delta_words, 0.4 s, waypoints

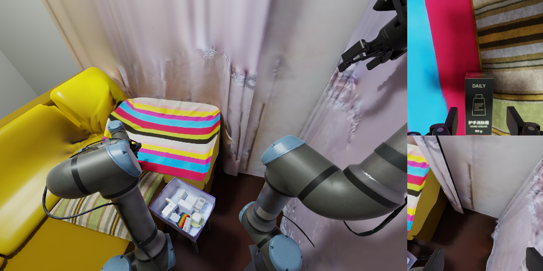R 457 247 524, -4 87 48, 100 0 8, 87. L -487 900 681, 0 100 0, -37 0 -93, 57. Camera 977, -2 71 71, 100 3 0

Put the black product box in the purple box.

R open 1 L left 4 down 5 away 4 cw 1 close 1
